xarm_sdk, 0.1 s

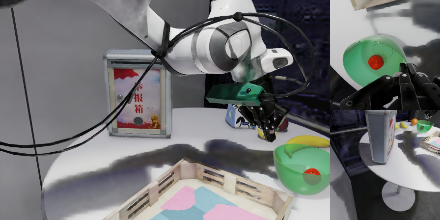R 803 -84 138, 33 -18 -93, -6 98 -21, 6. Camera 209 -503 473, 52 77 -37, 83 -56 0
arm.set_servo_cartesian([803.1, -84.2, 137.5, -167.2, 18.0, -172.3])
arm.set_gripper_position(54)

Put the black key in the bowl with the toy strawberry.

arm.set_servo_cartesian([846.3, -132.9, 129.0, -181.4, 24.1, -179.5])
arm.set_gripper_position(0)
